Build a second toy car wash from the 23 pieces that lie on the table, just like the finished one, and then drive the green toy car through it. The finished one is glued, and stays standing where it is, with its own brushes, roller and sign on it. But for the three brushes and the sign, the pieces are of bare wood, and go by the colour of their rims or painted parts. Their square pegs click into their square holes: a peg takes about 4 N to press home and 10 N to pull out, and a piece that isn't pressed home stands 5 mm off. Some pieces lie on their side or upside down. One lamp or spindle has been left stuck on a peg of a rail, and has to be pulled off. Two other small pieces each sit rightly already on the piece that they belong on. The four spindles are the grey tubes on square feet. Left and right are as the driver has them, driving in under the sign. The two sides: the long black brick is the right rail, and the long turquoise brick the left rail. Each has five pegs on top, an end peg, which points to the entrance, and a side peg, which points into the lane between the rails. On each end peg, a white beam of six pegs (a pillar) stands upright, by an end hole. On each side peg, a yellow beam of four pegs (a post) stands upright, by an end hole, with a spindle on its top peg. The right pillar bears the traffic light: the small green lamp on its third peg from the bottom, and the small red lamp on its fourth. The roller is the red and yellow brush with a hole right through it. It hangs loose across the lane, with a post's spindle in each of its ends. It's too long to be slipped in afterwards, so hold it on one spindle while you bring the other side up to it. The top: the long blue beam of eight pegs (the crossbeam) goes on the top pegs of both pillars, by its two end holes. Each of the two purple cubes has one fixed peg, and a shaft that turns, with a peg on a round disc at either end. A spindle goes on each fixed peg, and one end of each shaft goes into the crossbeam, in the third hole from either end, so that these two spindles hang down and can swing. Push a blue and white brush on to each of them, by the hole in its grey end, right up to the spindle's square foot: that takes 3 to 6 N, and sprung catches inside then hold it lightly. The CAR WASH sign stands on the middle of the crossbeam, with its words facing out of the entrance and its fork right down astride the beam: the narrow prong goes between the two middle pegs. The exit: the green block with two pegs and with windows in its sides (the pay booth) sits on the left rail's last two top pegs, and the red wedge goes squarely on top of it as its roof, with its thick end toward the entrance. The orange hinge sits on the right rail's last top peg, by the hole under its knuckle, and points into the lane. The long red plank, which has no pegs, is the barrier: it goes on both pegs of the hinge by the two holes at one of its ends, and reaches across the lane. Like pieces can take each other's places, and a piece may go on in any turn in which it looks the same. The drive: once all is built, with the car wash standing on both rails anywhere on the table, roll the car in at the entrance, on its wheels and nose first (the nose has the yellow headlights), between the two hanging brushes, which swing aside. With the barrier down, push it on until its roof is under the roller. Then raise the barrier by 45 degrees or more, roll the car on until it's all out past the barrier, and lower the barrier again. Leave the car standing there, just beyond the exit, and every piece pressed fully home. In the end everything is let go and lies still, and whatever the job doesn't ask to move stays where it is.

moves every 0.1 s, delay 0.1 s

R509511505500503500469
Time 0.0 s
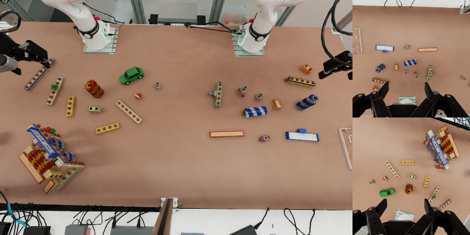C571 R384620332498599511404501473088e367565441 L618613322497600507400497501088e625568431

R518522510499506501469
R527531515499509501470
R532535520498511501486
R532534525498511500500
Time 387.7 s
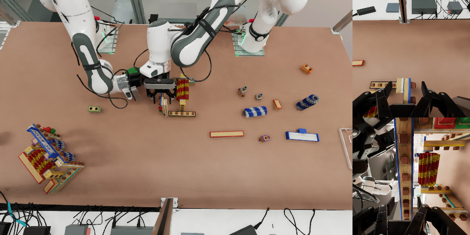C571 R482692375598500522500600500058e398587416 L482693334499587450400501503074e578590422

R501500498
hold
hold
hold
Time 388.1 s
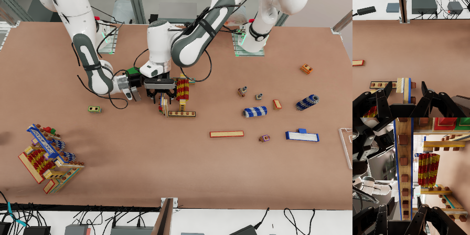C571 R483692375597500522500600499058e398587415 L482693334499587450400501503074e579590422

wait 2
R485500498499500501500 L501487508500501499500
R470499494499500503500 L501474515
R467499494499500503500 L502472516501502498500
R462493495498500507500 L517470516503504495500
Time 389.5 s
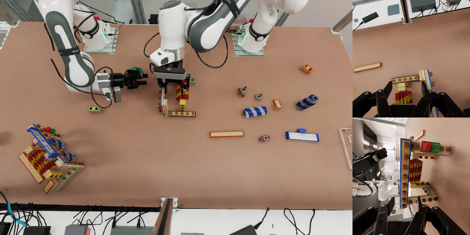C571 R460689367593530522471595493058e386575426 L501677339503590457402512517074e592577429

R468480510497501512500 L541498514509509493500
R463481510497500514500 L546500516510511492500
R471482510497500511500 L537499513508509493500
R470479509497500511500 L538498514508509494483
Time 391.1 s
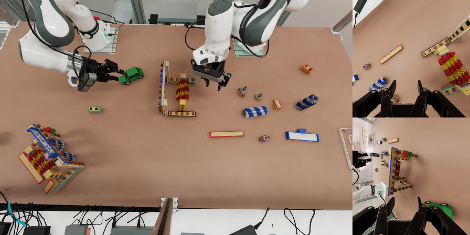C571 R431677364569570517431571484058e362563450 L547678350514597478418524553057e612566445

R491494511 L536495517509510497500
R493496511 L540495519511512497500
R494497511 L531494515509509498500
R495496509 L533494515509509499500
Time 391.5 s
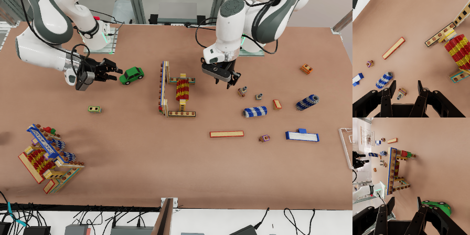C571 R430677365569571516431571484058e360563452 L559678353516597483424523561057e616564450

R497496507 L534495517510510499500
R499497504 L539497520511512498500
L530496516509509499500
L529501517509509500500
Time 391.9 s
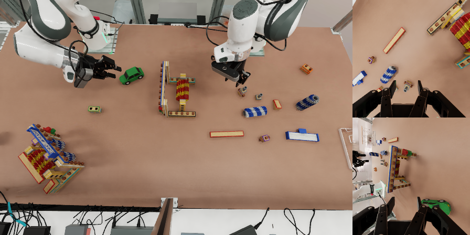C571 R429675367569570515432571483058e358563454 L570679357519597489431522569057e619563454

R500502498 L529506518510510500500
R500502498 L534511519511512500500
R500502498 L525508515510510500500
R500502498 L522514514510509501500
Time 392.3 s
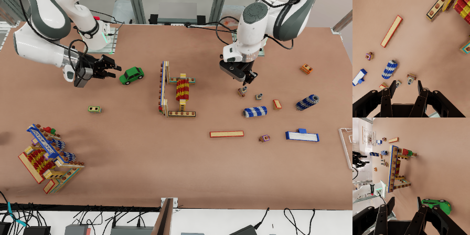C571 R429675367569570515432571483058e357563454 L581683362521598494438518576057e621563456

R500502498 L519520513510510501500
R500502498 L521527513511511501500
R500502498 L514522508509509502500
R500502498 L512527505508510502500
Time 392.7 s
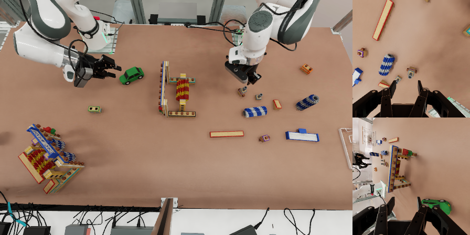C571 R429675367569570515432571483058e357563454 L589689367523597501445513582057e622563456

R500502498 L511531503509511502500
R500502498 L512535503509511501500
R500502498 L509530500508509501500
R500501497 L507528497507508501500
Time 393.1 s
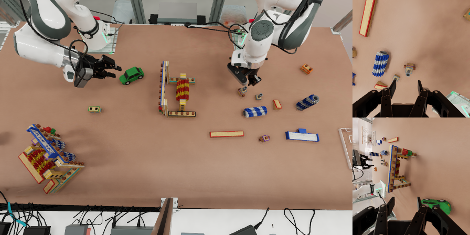C571 R429675368569571516431571483058e358563454 L594698370524597506451507587057e621563453

R501500497 L505524494506508501500
R501499497 L504521493505508501500
R501499498 L504519492504507501500
L504515492503506501500
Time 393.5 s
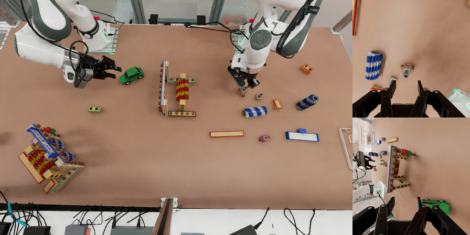C571 R429676367569571516431570483058e358563454 L596704372524597510455502589057e620564449

L503513491502505501500
L502511491502504501500
L502511491501504501500
L502511491501504500500
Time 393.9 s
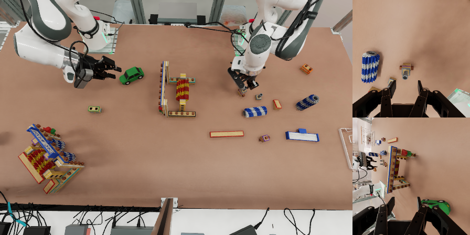C571 R429676367569571515431570483058e358563453 L596707372524597511456500590057e619564446

L502512491500504500500
L502510490500503500500
L501507490500503500500
L501505489
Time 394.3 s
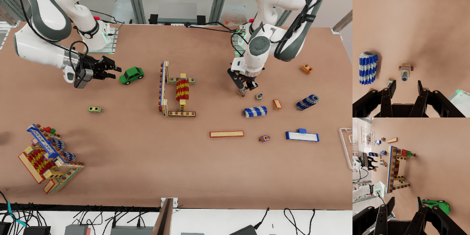C571 R429676367569571515431570483058e358563453 L597710372524596511457500590057e619565445

L500503489
L500503489
L500503489
L500502490
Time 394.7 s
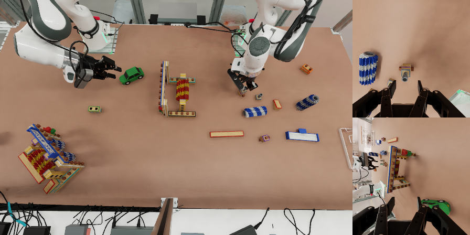C571 R429676367569571516431570483058e358563453 L597710372524597511458501591057e618565444

L499502492
L498500494
L497500496
L498499498
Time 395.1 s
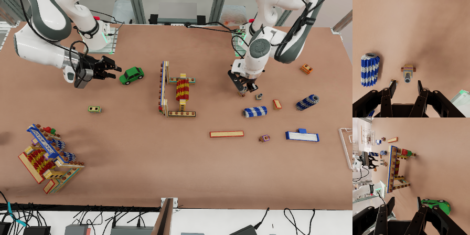C571 R429676367569571516431571483058e358563453 L597711370524597510459500591057e618565442

hold
L500499502
L500499502
L501499502
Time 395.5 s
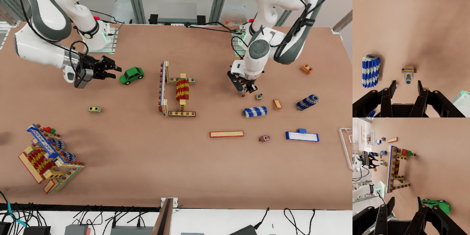C571 R429676367569571516431571483058e358563453 L597711369524597510459500591057e618565442

L501499502
L501499502
L501499502
L501499502
L501499502
L501499502
L501499502
L500499501
L500499501
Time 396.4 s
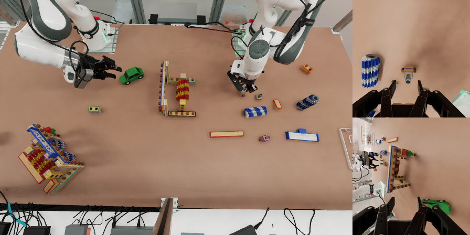C571 R429676367569571516431571483058e358563453 L597711370524596511459500591057e618566441

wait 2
L502508501
L504518502
L505526503
L505533502
L503529500
L502528500
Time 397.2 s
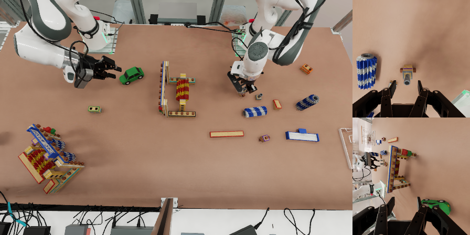C571 R429676367569571516431571483058e358563453 L599716371525596512460499592057e617566439

L502525499499498501500
L502523499498498502500
L502518498498498502500
L502516498498498501500
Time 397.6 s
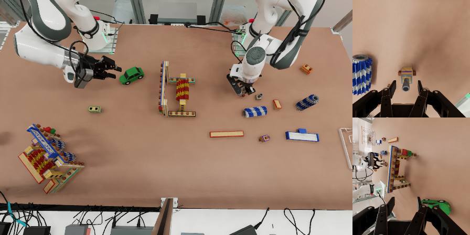C571 R429676367569571516431571483058e358563453 L600721371525596512460499592057e615568435

L502515498498498501500
L502516498498498501500
L501515499498498501500
L502516499498498502500
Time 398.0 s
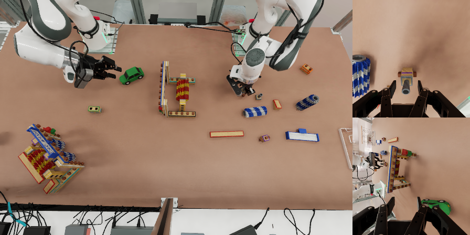C571 R429676367569571516431571483058e358563453 L600723372525596512460499592057e615568433

L502517499498498502500
L501514499498498502500
L501512499498498501500
L500509499
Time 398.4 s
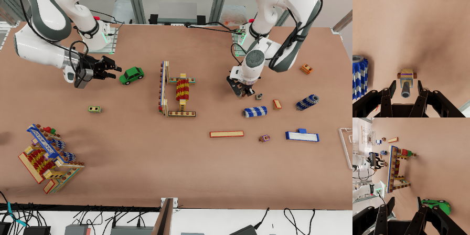C571 R429676367569571516431571483058e358563453 L601725372525596512460499592057e614569432

L499508498498498501500
L499507498498498502500
L499507498498498502500
L500507499
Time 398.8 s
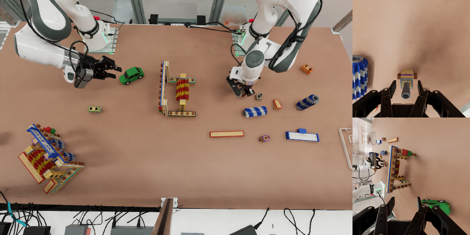C571 R429676367569571516431571483058e358563453 L601726371524596511459500591057e614569431

L500505501
L499503501
hold
L498499500
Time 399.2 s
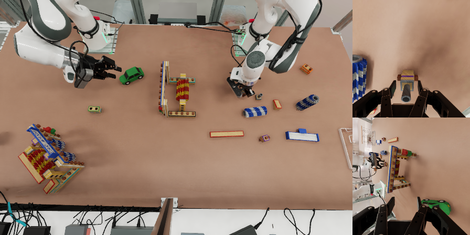C571 R429676367569571516431571483058e358563453 L601727371523597511458500591057e614570430

hold
hold
hold
hold
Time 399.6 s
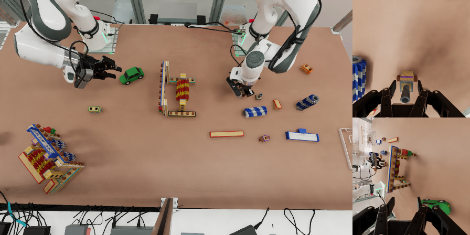C571 R429676367569571516431571483058e358563453 L601727372523597511458500591057e614570430

L500499499500500500460
L500499499500500500460
L500499500500500500460
L500499500500500500460
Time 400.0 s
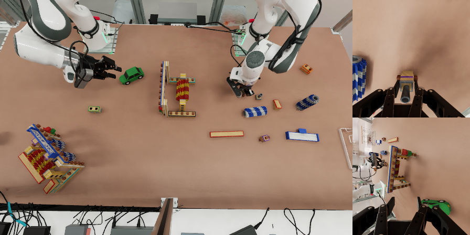C571 R429676367569571516431571483058e358563453 L601727371523597511458500591031e614570430

L500499500500500500469
L500499500500500500469
L500499500500500500469
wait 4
L500482500
L500464500
L500442500
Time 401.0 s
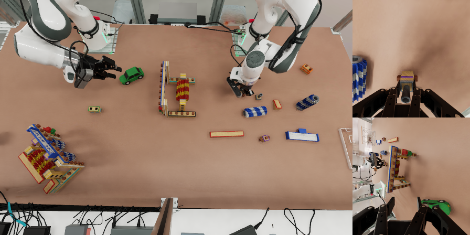C571 R429676367569571516431571483058e358563453 L601726371523597510458500591031e615569433

L500424502
L497414504
L495412505
L479422500502503503490
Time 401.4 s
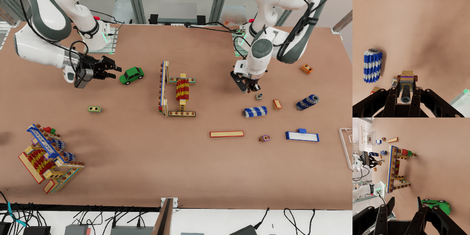C571 R429676367569571516431571483058e358563453 L602704369526596509458503591031e620564447

L462434494503505503490
L449457490504506503490
L442477489505506503490
L441492488506506503490
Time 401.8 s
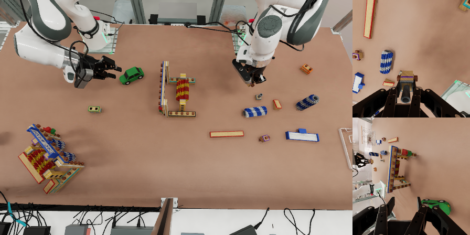C571 R429676367569571516431571483058e358563453 L593685365526596504462506592031e622563456

L454502492507504502490
L454506492507503502490
L452507492507502502490
L445506491506502502490
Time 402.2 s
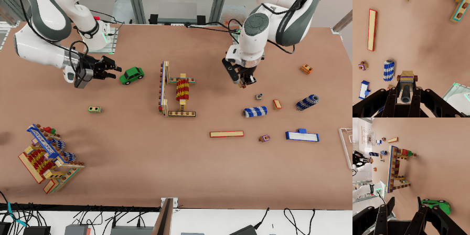C571 R429676367569571516431571483058e358563453 L580684361526597503468505595031e618564450

L453505494506501502490
L451505496506502502490
L449505498506502502490
L444505498506502502490
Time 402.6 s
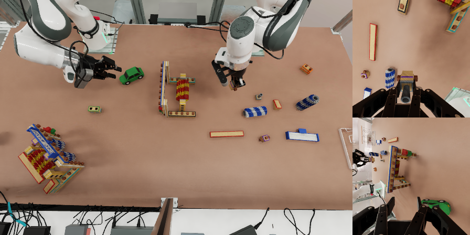C571 R429676367569571516431571483058e358563453 L570684359526597502472505596031e614565445

L452505500506501501490
L450505502506501501490
L449506504506502501490
L445505505506502501490
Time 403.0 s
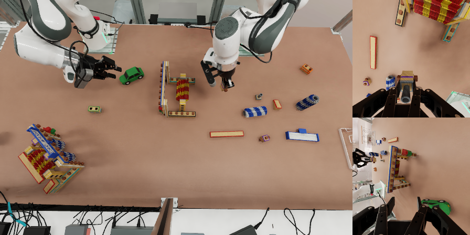C571 R429676367569571516431571483058e358563453 L556684358525597502475505597031e610567439

L454505506505502501490
L453506509505502501490
L452506511505502500490
L448505514505502500490
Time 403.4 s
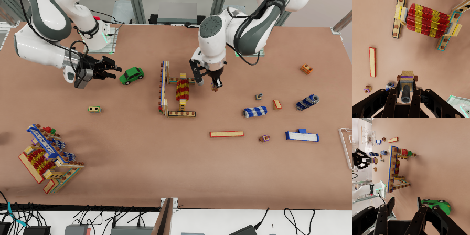C571 R429676367569571516431571483058e358563453 L546684359525597501478504597031e606569436

L457505512505502500490
L456506516505502500490
L457506519505503499490
L453506524505503499490
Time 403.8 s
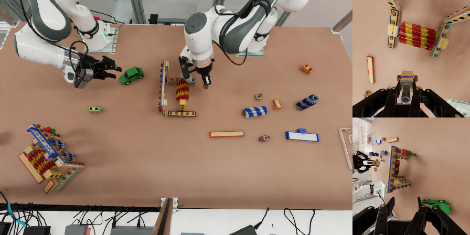C571 R429676367569571516431571483058e358563453 L534684362524597501481503598031e602571433

L461505521504502499490
L462506524504502499490
L463506527504503499490
L461505532504504499490
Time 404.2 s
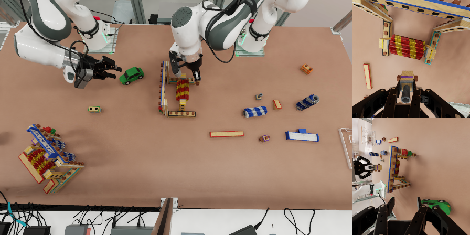C571 R429676367569571516431571483058e358563453 L524684369524597501484503599031e598573433

L468505527503503499490
L469505530503503498490
L471505533503503498490
L469505538503504498490
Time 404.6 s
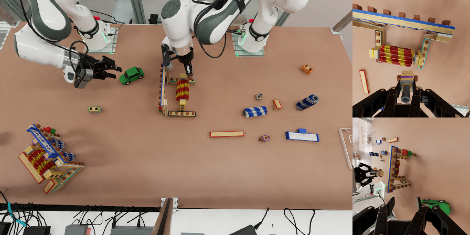C571 R429676367569571516431571483058e358563453 L515684377524597500488502599031e595574434

L474506531503503498490
L476506534503503498490
L477506536503503498490
L475506541503504498490
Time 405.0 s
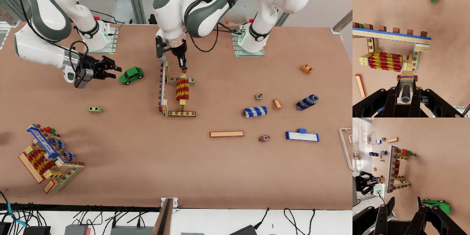C571 R429676367569571516431571483058e358563453 L509684387524597500492502600031e593574435

L480505535503503498490
L481506538503503498490
L482507540503503498490
L481508545503504498490
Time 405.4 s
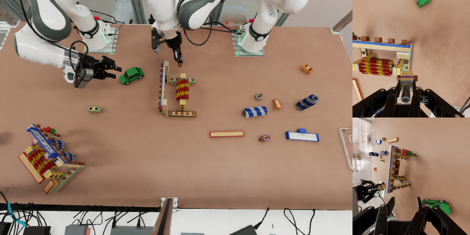C571 R429675367569571516431571483058e358563453 L503684397523597499495502600031e592574437

L485508538503503497490
L487516539503503497490
L489523539503504497490
L489529542503504497490
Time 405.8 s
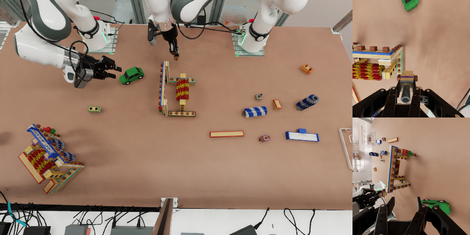C571 R429675367569571516431571483058e358563453 L499686408524597499499502600031e590575439

L491526533502503498490
L492535524501503499490
L494543515
L495552511
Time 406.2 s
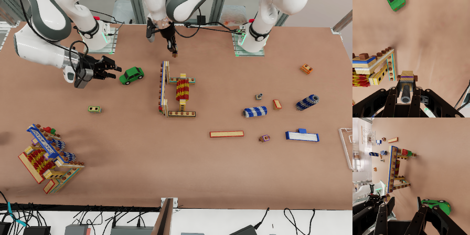C571 R429675367569571516431571483058e358563453 L497693415525597498502501600031e586577438

L497545510
L497547508
L497549506
L497551505
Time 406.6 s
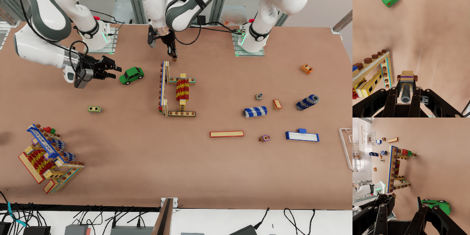C571 R429675367569571516431571483058e358563453 L497705417525597499502501600031e583580436

L497542504
L498540504
L498536504
L498533503
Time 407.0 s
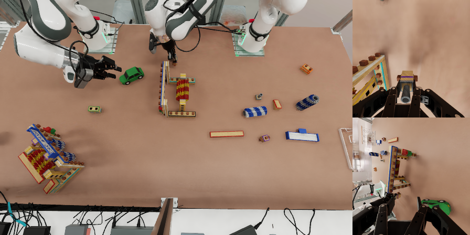C571 R429675367569571516431571483058e358563453 L497715417525597499502500600031e579584433

L498529504
L498527504
L498524503
L498522503
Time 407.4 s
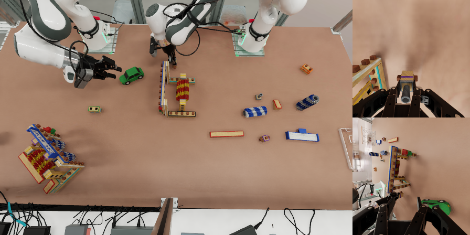C571 R429675367569571516431571483058e358563453 L497721417525597499502500600031e577586431

L498521503
L498519503
L498517503
L498516503
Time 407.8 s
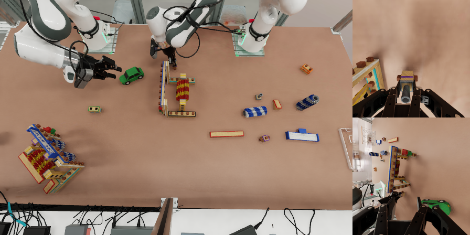C571 R429675367569571516431571483058e358563453 L497724417525597499502500600031e576588431

L498516503
L498516503
L498515503
L498513503
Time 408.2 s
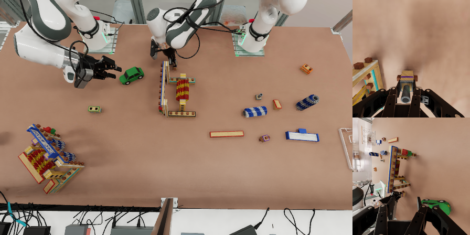C571 R429675367569571516431571483058e358563453 L497725417525597499502500600031e575588430

L498512503
L497511502
L498509502
L497507502
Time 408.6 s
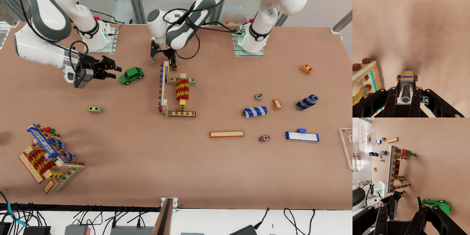C571 R429675367569571516431571483058e358563453 L497727418525597499502500600031e574589430

L498505501
L498505501
L498505501
L498505501501500500526
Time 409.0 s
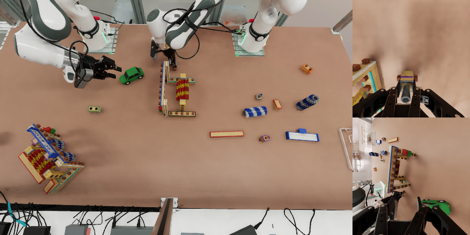C571 R429675367569571516431571483058e358563453 L497727418526597499502501600031e574589431

L498505501501500500526
L498505501501500500526
L498505501501500500519
L498502500500500499506
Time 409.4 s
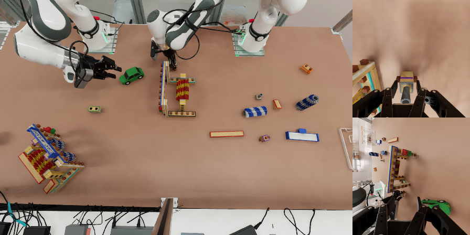C571 R429675367569571516431571483058e358563453 L497728418526597499502500600057e574590430

L498498499
L499496499
L501495499
L503496499
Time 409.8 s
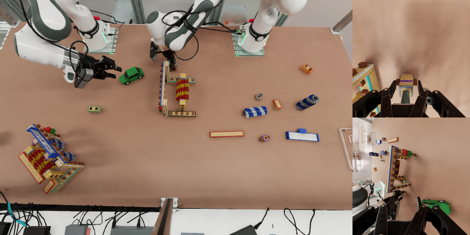C571 R429676367569571516431571483058e358563453 L495729418525597499502500600057e573591430

L504497499
L504497500
L503497500
L498483500
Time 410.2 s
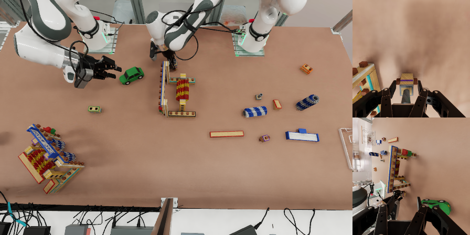C571 R429676367569571516431571483058e358563453 L496729418526597499502500600057e573591430

L494469500
L493468501
L492459503
L493456505
